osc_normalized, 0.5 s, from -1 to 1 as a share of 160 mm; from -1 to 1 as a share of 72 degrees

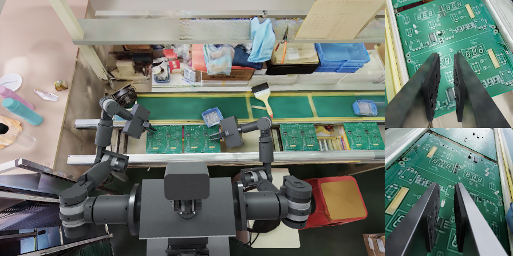R 377 -144 142, -5 84 -54, 93 24 29, 12. L 406 181 176, -16 -59 -79, -94 33 -5, 11. Camera -28 -3 1302, 37 -3 -93, -2 -100 2

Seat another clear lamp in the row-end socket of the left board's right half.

[0.012, 0.017, -0.046, 0.092, 0.213, -0.116, 0.72, 0.000, 0.001, -0.001, -0.001, -0.002, -0.002, 0.76]
